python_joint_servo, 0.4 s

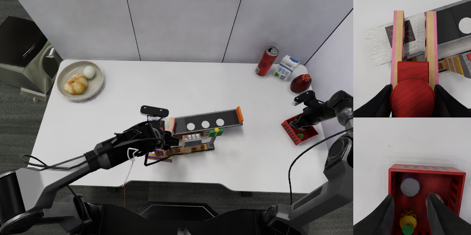R joints -28 113 -76 9 53 -64, 363 -455 71, 15 9 -98, 52 -86 0, 31. L joints -56 85 -68 19 65 -56, 229 76 200, 34 -4 -94, -11 -99 0, 39. Camera 2 0 859, 42 3 -91, 4 -100 -1
right.servo_j([-0.484, 1.964, -1.327, 0.164, 0.925, -1.109])
right.gripper.move(0.031)
left.servo_j([-0.980, 1.482, -1.188, 0.337, 1.130, -0.973])
left.gripper.move(0.039)

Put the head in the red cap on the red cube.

right.gripper.move(0.030)
left.servo_j([-0.975, 1.494, -1.182, 0.329, 1.119, -0.965])
left.gripper.move(0.000)
